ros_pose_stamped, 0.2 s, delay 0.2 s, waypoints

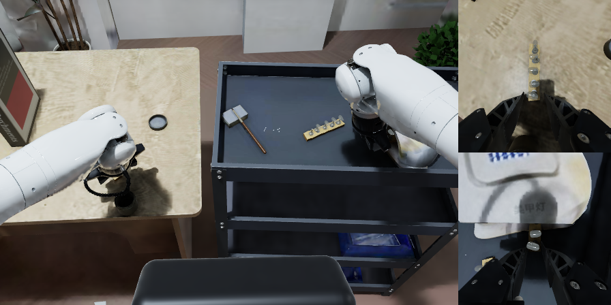R 543 -339 106, 10 -33 -94, -96 -27 -1, 21. L 514 273 23, 28 20 -94, 57 -82 0, 34. Camera 4 12 832, 58 -2 -82, -2 -100 1
right_pose: {position: {x: 0.5433, y: -0.3390, z: 0.1058}, orientation: {x: 0.786, y: -0.594, z: 0.140, w: 0.102}}
right_gripper: {position: 0.0211}
left_pose: {position: {x: 0.5143, y: 0.2729, z: 0.0234}, orientation: {x: -0.939, y: -0.295, z: -0.167, w: 0.054}}
left_gripper: {position: 0.0336}

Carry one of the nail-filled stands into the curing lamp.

right_pose: {position: {x: 0.5481, y: -0.3593, z: 0.1028}, orientation: {x: 0.783, y: -0.597, z: 0.140, w: 0.101}}
right_gripper: {position: 0.0000}
left_pose: {position: {x: 0.5149, y: 0.2733, z: 0.0149}, orientation: {x: -0.941, y: -0.291, z: -0.167, w: 0.054}}
left_gripper: {position: 0.0342}
